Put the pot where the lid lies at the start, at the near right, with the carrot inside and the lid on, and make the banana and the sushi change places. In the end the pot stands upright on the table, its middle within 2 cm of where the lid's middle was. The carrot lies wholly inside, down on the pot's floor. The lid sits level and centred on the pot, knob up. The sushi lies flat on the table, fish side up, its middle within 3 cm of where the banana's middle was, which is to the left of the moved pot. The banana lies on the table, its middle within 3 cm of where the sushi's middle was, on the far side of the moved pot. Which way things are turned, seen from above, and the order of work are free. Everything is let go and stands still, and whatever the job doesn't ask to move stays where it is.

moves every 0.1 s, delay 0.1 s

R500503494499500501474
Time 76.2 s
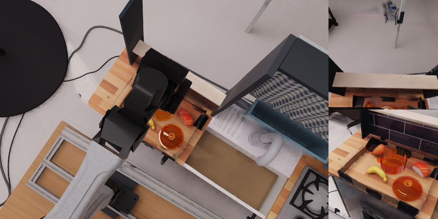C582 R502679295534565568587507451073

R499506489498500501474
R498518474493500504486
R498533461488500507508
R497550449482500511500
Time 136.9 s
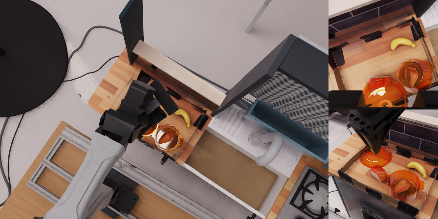C582 R491708268526593525558505419020

R527497474501488501490
R518508483500488502490
R511514493501490501490
R507519497500492502490
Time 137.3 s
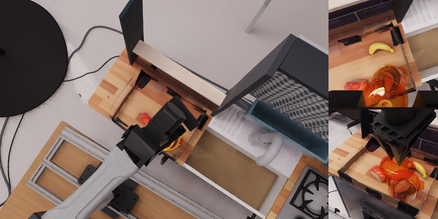C582 R500711260524594526564505423020

R503512499500494502490
R500504499501496501490
R500499500502497500490
R500498501502498500490
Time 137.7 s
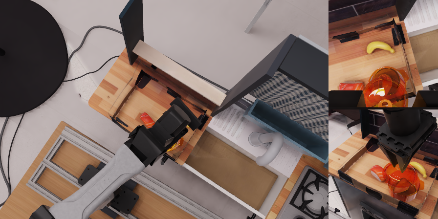C582 R500714260522594525566505425019

R500498500
R500498500
R500498500
R500498501
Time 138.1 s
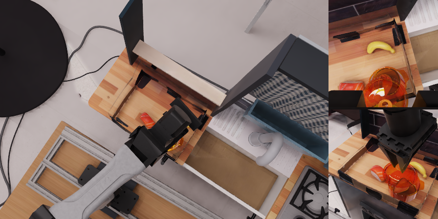C582 R500714260521594526566506425019

R500498501
R500498500
R500498500
hold
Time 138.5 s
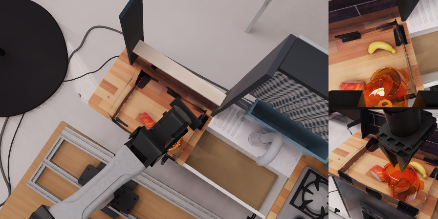C582 R500713260521594527567507426019

hold
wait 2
R501504500
R503509500
R503513499
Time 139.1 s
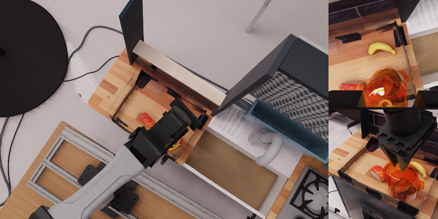C582 R501714261522593528567507426019

R503515499
R502512499
R500508499
R499506499498499502490
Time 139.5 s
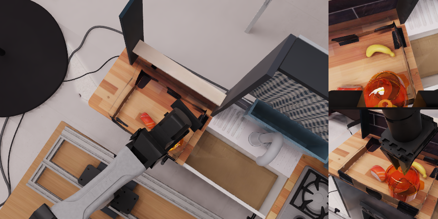C582 R502716261523593529566506426019

R499506499498499502490
R499506499498499502490
R499506500
R499505500
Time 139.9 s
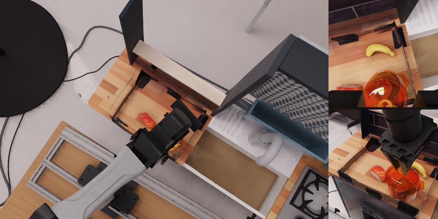C582 R502717260523593528567506426019

R500503500
hold
hold
R502503500
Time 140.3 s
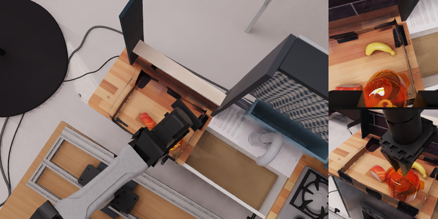C582 R501718260522594527567506426019

R504505501
R504510500
R503512499
R501512498
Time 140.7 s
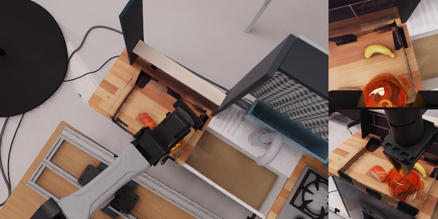C582 R503720261522593528567506426019

R500510498
R500506499
R500504499
R499503499
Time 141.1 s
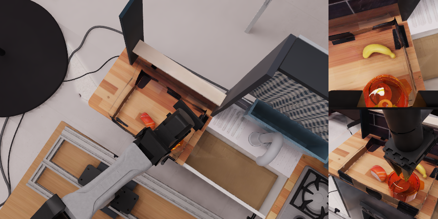C582 R503723261522593528567506426019

R499502499
hold
hold
hold
R500501499500501501528
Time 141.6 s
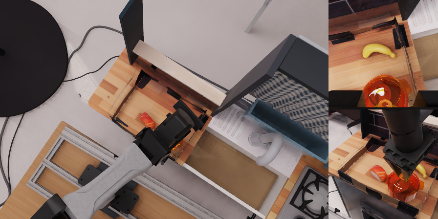C582 R503723261522594528567506426019

R500501499500501501528
R500501500500501501522
hold
R504487504502500498500
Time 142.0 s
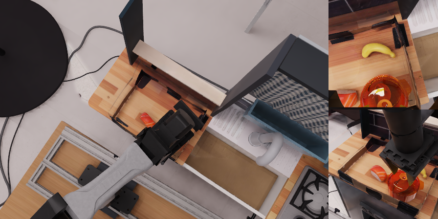C582 R503724260521594527567506426047

R508475507504500496500
R509461508504500495500
R511449511506500493500
R506448510506500493500
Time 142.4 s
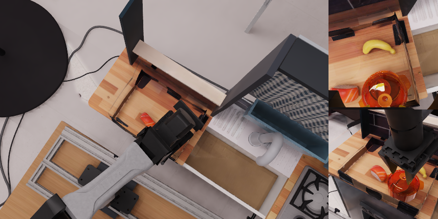C582 R502718260519595526567507426047

R498452508505500494500
R493470505503500497500
R491484504502500498500
R495490503
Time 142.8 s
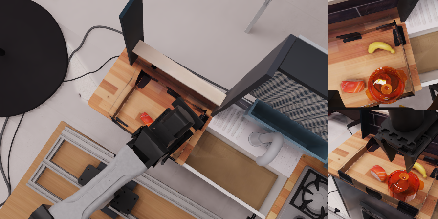C582 R500711260519595526567507426047

R498490503502501497500
R500490502502501496500
R500490502501501497500
R500490502501500497500
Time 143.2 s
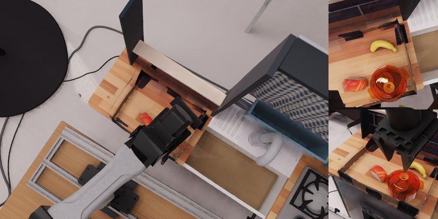C582 R499711260518595527567508426047

R501491502502500497500
R503490503502500496500
R503492502502501497500
R503494502
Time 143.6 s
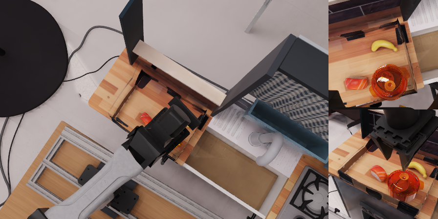C582 R498710260519594528567508426047

R503496502
R502497501
R501498501
hold
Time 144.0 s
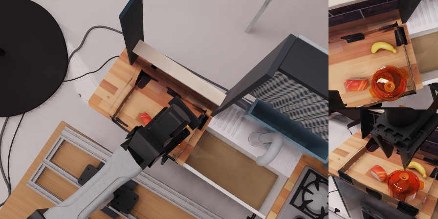C582 R499709261521594528567507426047

hold
hold
hold
hold
hold
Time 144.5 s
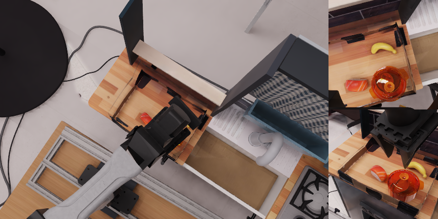C582 R499709261521594528567507426047

hold
hold
hold
hold
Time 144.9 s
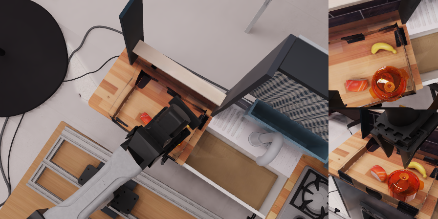C582 R499709261521594528567507426047

hold
hold
hold
hold
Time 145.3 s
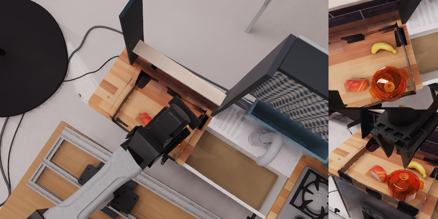C582 R499709261521594528567507426047

done
